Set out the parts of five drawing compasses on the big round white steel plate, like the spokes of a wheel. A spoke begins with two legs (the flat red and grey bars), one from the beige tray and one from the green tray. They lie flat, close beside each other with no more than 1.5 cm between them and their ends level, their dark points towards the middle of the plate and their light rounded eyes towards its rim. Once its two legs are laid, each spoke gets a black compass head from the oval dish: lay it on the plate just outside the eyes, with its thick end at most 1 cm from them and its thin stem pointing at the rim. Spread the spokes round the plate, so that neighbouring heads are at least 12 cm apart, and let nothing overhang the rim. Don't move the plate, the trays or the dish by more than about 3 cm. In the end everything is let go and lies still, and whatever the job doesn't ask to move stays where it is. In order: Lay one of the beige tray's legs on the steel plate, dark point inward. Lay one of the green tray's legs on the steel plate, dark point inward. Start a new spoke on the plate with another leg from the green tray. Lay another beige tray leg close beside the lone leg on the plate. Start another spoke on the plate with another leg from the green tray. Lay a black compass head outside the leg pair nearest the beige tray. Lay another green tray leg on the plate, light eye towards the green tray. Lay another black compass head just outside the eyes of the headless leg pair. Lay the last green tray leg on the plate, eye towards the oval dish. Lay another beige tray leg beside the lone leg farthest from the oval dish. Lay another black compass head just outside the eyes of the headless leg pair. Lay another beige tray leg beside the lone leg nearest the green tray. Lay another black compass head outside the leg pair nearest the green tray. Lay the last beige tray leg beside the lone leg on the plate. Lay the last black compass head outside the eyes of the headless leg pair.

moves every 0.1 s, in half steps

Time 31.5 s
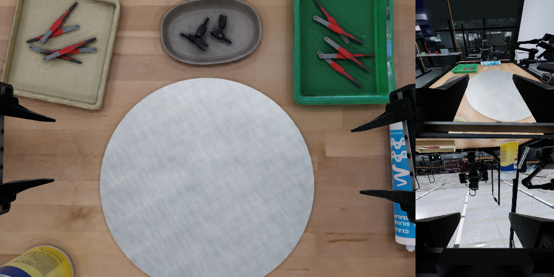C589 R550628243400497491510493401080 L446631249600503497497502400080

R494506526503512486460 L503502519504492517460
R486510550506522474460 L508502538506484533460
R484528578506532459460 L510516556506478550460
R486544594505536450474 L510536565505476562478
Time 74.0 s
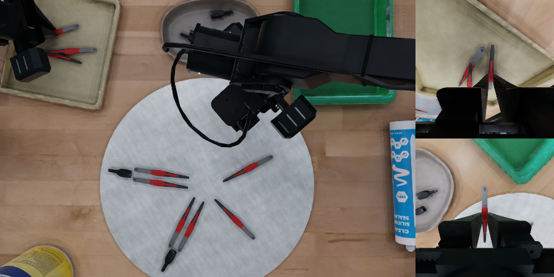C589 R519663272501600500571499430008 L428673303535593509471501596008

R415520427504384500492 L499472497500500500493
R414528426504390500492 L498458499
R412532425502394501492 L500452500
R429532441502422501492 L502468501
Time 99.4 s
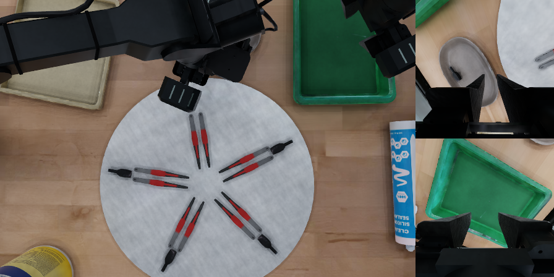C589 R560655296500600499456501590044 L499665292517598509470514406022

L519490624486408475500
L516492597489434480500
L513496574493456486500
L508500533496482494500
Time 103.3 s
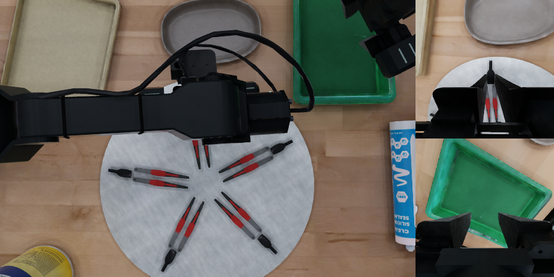C589 R560655296500600499456501590044 L494668270487595527599511510013

L494514478504478502490
L499504493502494501490
hold
hold
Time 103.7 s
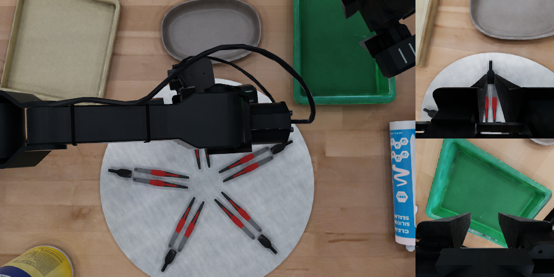C589 R560655296500600499456501590044 L493669269485595528598511516013

hold
hold
L500510500498500499490
L498522499496498498490
L499522502
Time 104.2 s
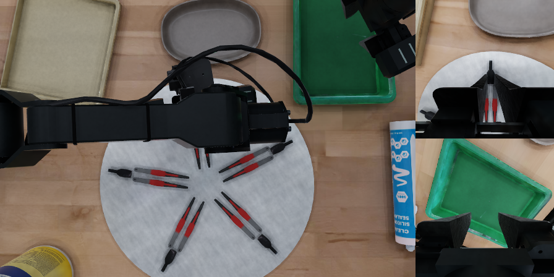C589 R560655296500600499456501590044 L493671269485595527598511516013

L499516502
L500506500500500500514
L501502498499500502511
L500500500499500502508
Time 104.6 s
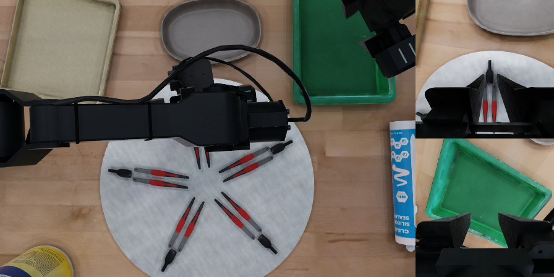C589 R560655296500600499456501590044 L493673269485595526598511517023

hold
hold
hold
L499476502501500498500
L501452503500500496500
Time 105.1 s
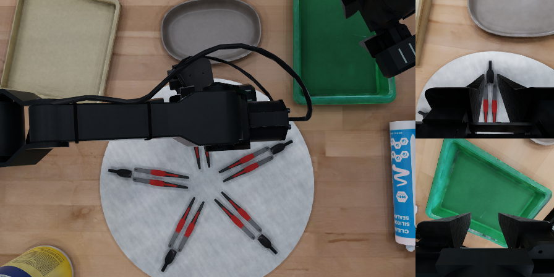C589 R560655296500600499456501590044 L493672269485595526598511517023

L452444517492500493523
L401450531485500494523
L365468540480502492514
L360470540477502488500
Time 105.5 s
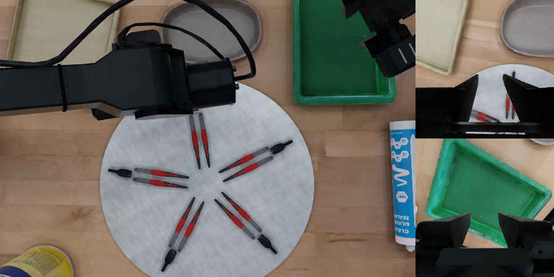C589 R560655296500600499456501590044 L474660275491598515598507516045

L358472541476502486500
L358474541477502486500
L384478535484502491500
L412484525490500494500
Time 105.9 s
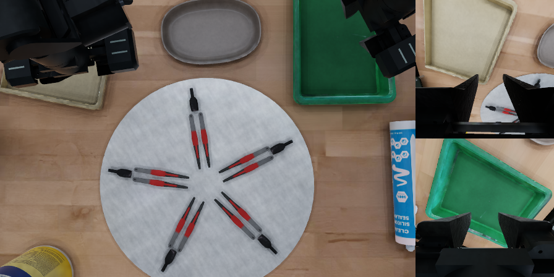C589 R560655296500600499456501590044 L448655283499600501599501515045

L457490510
L484498502
hold
hold
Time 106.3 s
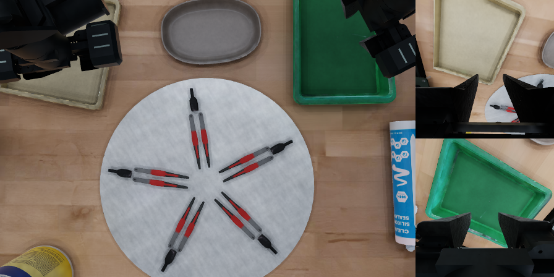C589 R560655296500600499456501590044 L445654283500600499599500515045

hold
hold
hold
hold
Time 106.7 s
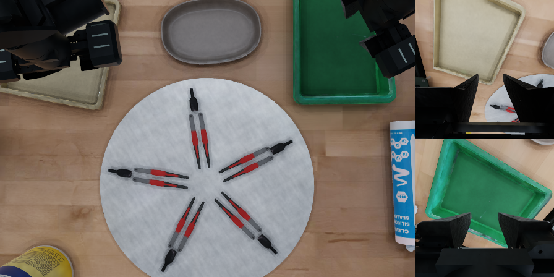C589 R560655296500600499456501590044 L445654283500600499599500515045

hold
hold
hold
hold
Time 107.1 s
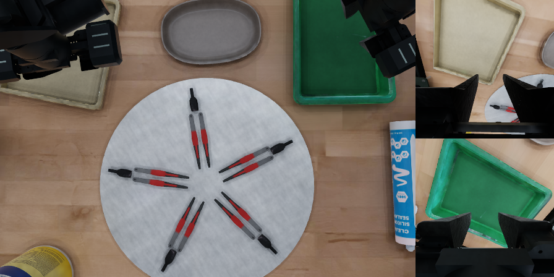C589 R560655296500600499456501590044 L445654283500600499599500515045

hold
hold
hold
hold
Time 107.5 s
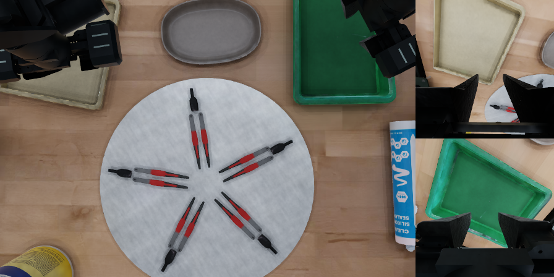C589 R560655296500600499456501590044 L445654283500600499599500515045

done
